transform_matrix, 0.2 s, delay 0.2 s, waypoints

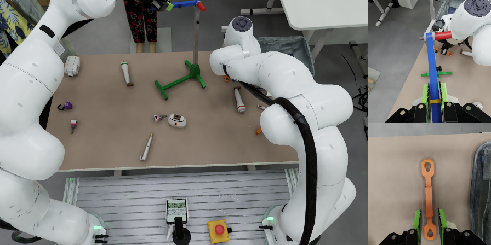R 679 -229 53, 27 -1 -96, -1 -100 0, 28. L 606 26 463, 31 -60 -74, -89 -46 0, 17. Camera -140 -8 1093, 45 -1 -89, -4 -100 -1
right matrix: 0.962 -0.009 0.271 0.679 -0.007 -1.000 -0.006 -0.229 0.272 0.004 -0.962 0.053; gripper: 0.028
left matrix: 0.340 -0.889 0.308 0.606 -0.658 -0.459 -0.597 0.026 0.672 0.000 -0.741 0.463; gripper: 0.017

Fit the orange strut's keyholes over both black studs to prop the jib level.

right matrix: 0.962 -0.007 0.274 0.690 -0.004 -1.000 -0.011 -0.227 0.274 0.009 -0.962 0.021
left matrix: 0.352 -0.884 0.307 0.606 -0.654 -0.467 -0.595 0.026 0.669 0.009 -0.743 0.463; gripper: 0.000
